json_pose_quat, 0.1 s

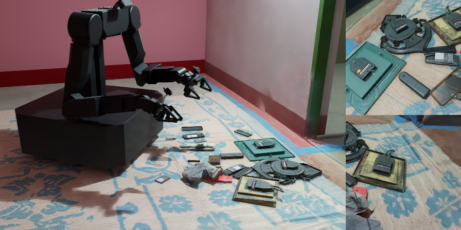R 443 -226 307, 94 1 -35, 12 -95 28, 99. L 453 146 318, 85 -23 -47, -35 -92 -18, 99. Camera 952 -1662 883, -33 88 -34, 94 35 0
{"right": {"position": [0.443, -0.226, 0.307], "rotation": [0.083, 0.812, 0.132, 0.562], "gripper": 0.099}, "left": {"position": [0.453, 0.146, 0.318], "rotation": [0.013, 0.834, -0.200, 0.514], "gripper": 0.099}}

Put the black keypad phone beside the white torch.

{"right": {"position": [0.443, -0.224, 0.308]}, "left": {"position": [0.439, 0.105, 0.314], "rotation": [0.055, 0.849, -0.271, 0.451]}}
